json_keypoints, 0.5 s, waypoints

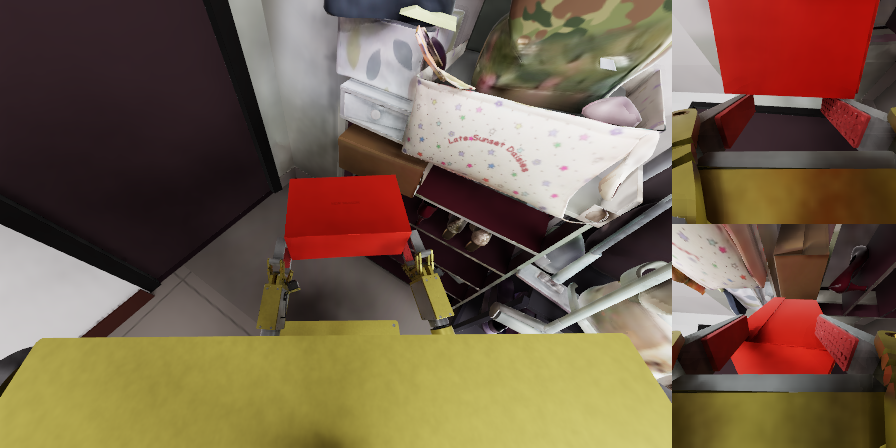R 366 -193 69, 96 21 18, 18 2 -98, 72. L 350 130 68, 98 -8 18, 18 -1 -98, 73. Base. Camera 63 -2 596, 56 0 -83, -1 -100 0
{"right": {"points": [250.9, -218.7, 47.7, 358.1, -194.1, 114.2, 374.4, -192.4, 23.3]}, "left": {"points": [232.4, 139.8, 46.3, 358.4, 129.3, 22.6, 341.6, 130.5, 113.7]}, "base": [0.0, 0.0, 0.000]}

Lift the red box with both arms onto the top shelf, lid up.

{"right": {"points": [249.2, -215.6, 47.8, 356.5, -190.9, 113.9, 372.2, -187.9, 23.8]}, "left": {"points": [231.6, 137.7, 45.6, 357.4, 126.1, 22.1, 340.7, 127.9, 112.9]}, "base": [0.0, 0.0, 0.013]}
